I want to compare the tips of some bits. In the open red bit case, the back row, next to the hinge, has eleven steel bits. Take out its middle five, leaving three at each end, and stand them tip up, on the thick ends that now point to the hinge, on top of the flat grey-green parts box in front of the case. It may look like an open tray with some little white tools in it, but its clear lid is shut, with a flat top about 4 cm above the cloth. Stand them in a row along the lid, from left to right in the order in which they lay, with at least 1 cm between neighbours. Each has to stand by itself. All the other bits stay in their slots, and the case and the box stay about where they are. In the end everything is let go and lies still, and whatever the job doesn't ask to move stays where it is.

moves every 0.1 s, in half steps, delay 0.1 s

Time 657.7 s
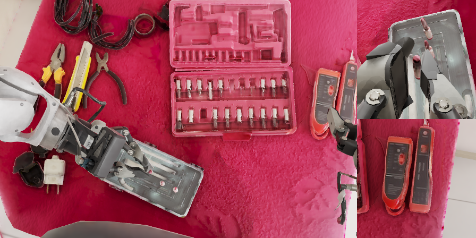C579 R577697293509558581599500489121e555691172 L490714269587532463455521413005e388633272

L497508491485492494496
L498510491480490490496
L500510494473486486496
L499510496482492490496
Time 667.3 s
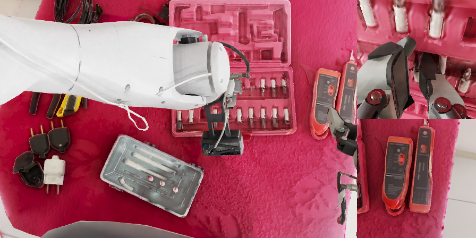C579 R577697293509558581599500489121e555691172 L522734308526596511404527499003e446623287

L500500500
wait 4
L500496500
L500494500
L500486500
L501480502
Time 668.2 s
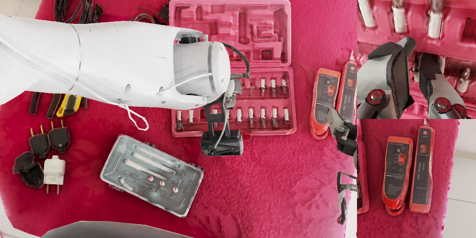C579 R577697293509558581599500489121e555691172 L522733307525596510403526500003e445623287

L500468500488492490498
L497462497474486484498
L482456490470482481498
L472452483470482481498
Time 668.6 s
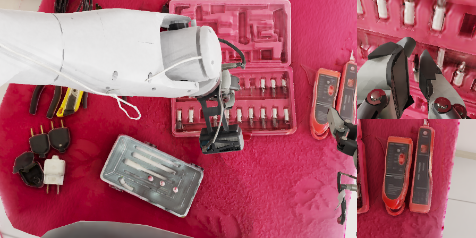C579 R577697293509558581599500489121e555691172 L520727305533594499406533488003e437621288

L459454469468482482498
L455458468468482480498
L453464463468482480498
L451468462468482482498
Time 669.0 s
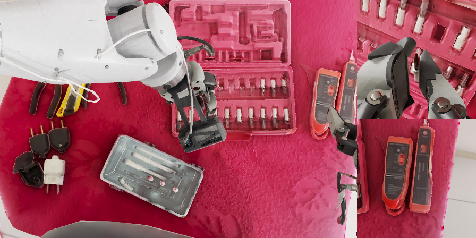C579 R577697293509558581599500489121e555691172 L511720298546587482413539469003e422619288

L450472458468482482498
L449476460470482483498
L448482457468482482498
L447486455468482482498
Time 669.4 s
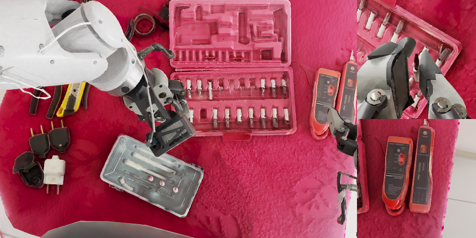C579 R577697293509558581599500489121e555691172 L502715289559575470423540450003e406620284

L445490454468482482498
L445490452468482482498e429524460
L450494458468482482498e439526461
L461496463470482483498
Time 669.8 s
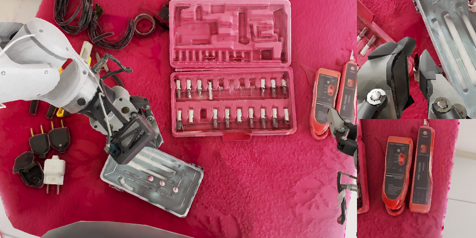C579 R577697293509558581599500489121e555691172 L491713279572558462435535433003e394623278

L479498481482490490498
L480502484480490490498
L482498482475486486498
L481506488481488492498
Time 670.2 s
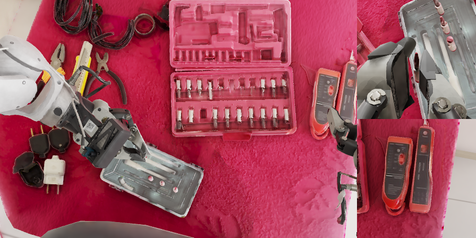C579 R577697293509558581599500489121e555691172 L487712274580544459444529422003e389627274

L484506489482488490498
L488502490479488487498
L486508490482488490498
L492508491484490491498
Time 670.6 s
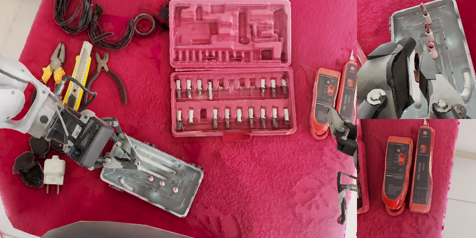C579 R577697293509558581599500489121e555691172 L485713272585533460452522415003e388631272

L494508492482490490498
L494510492482490490498
L495508494485492494498
L499508496480490490498
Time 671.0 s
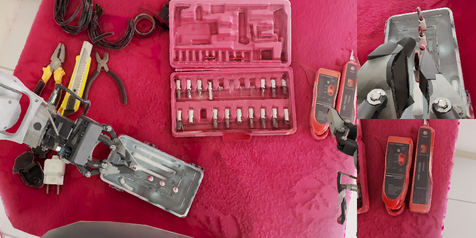C579 R577697293509558581599500489121e555691172 L484714270590523462459514410003e388635271

L501506496473486486498
L501508496482490490498e503530490
L500504500495496496498
L503498505
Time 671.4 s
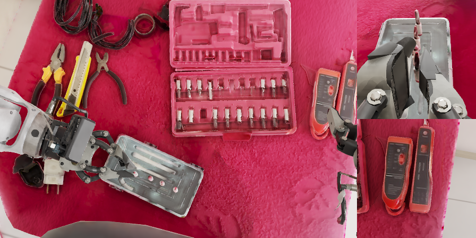C579 R577697293509558581599500489121e555691172 L484715269593512465465505407003e389640270

L498498506
L499498504
L501498504
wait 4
L499504502
L500510500
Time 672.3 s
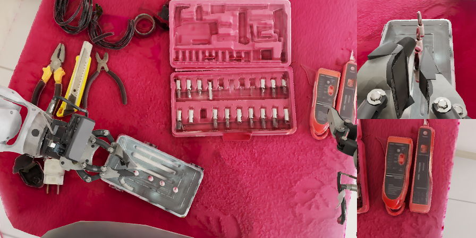C579 R577697293509558581599500489121e555691172 L484715269593512466465505406003e389640270

L501508498
L501508496
L501508498
L501508498
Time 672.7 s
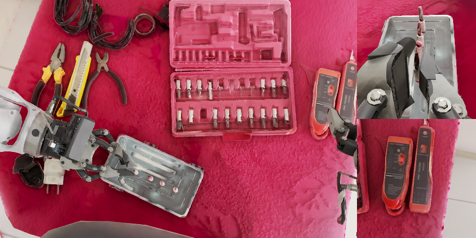C579 R577697293509558581599500489121e555691172 L484717270593512466465506406003e390641270

L501506498
L501506496
L501506496
L501506496
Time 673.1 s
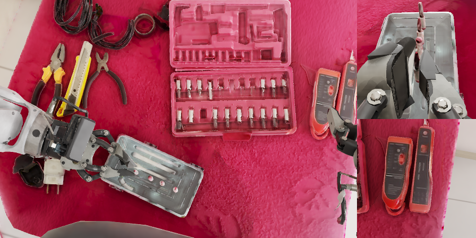C579 R577697293509558581599500489121e555691172 L484718270593512466465505406003e390642270

L502506499
L502506499
L501506498
L500500500
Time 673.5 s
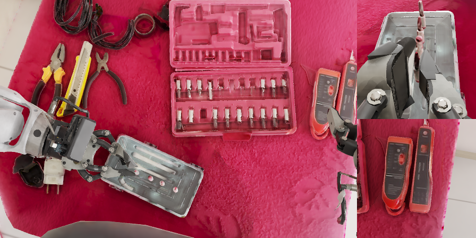C579 R577697293509558581599500489121e555691172 L484718270593511466465506406003e391642271

hold
hold
hold
hold
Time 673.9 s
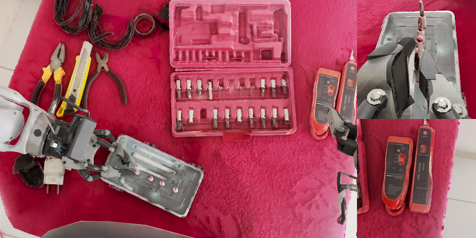C579 R577697293509558581599500489121e555691172 L484718270593512466465506406003e391642271

L500500500500500500514
L500500500500500500510
L500500500500500500507
hold
hold
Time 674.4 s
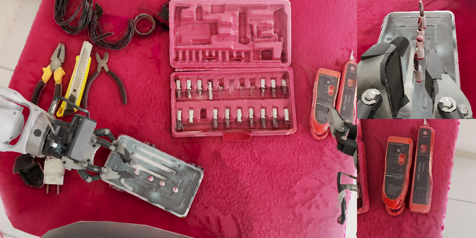C579 R577697293509558581599500489121e555691172 L484718270593512466465506406012e391642271

hold
L489496503
L479492506
L486486512513506506500
L497480516527512514500
L518474530533516516500
